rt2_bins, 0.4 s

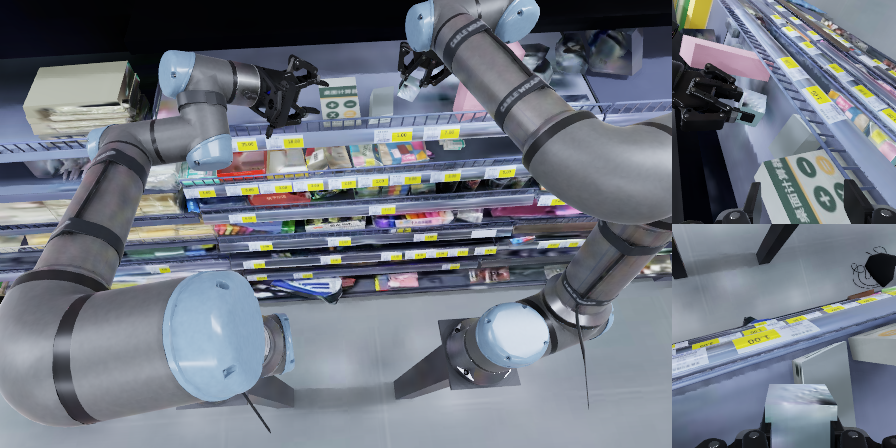R 586 -195 94, -5 35 -94, 24 91 33, 37. L 501 26 159, 35 -76 -55, -44 39 -81, 59. Camera -127 23 764, 46 -2 -89, -6 -100 -1

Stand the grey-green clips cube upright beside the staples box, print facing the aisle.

0 122 129 140 157 147 57 255 140 73 121 147 49 121 85
